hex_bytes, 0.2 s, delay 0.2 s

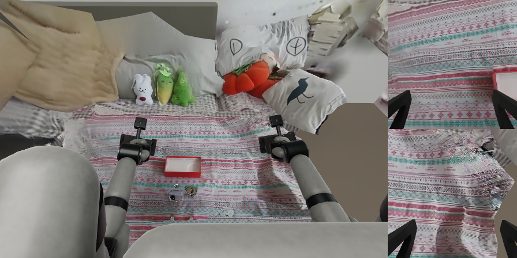R 335 621 528, 13 66 74, 98 -22 2, 89. L -229 626 519, -14 67 73, 98 22 -2, 89. Base. Camera 901, 0 72 69, 100 0 0

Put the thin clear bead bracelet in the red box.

80080080080080080002D80080080080080080002787D7D9800
